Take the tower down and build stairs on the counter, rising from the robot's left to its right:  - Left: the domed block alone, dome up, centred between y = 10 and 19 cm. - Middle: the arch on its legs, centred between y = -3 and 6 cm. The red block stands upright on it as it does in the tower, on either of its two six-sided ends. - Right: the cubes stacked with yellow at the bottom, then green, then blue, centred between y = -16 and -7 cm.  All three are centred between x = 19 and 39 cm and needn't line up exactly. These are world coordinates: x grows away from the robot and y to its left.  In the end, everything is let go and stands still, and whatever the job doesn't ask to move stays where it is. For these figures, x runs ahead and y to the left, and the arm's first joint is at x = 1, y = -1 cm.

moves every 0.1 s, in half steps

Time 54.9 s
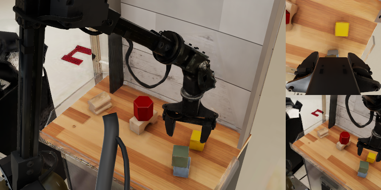C540 R519627369500600501404500526055

R487488471
R492488477
R494496479500498502500
R496500481
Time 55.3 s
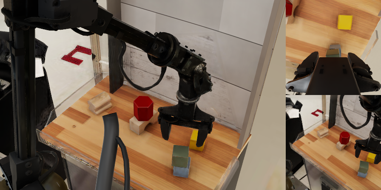C540 R517627366499600500403499525055

R496504483500496500500
R496504483
R497502486
R499498488
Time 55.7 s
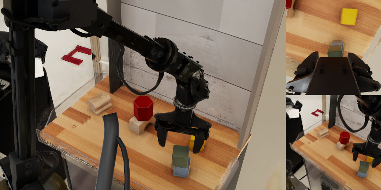C540 R515628364498600499403498524055

R503494492
R503494494
R503494494
R505494494
R503494492
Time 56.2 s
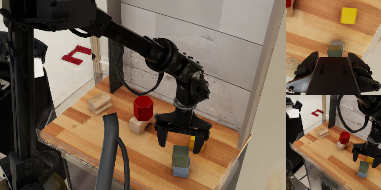C540 R516628364498600499403498524055

R502496496
hold
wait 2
R500518496500494500500
R500536496500490500500
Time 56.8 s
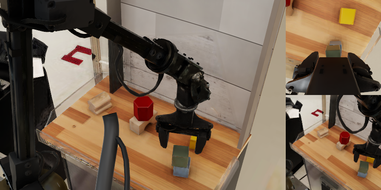C540 R516629364501600501402500520055

R499544494500492502490
R497546494498494504490
R496530496498498502495
R496516498498500502473
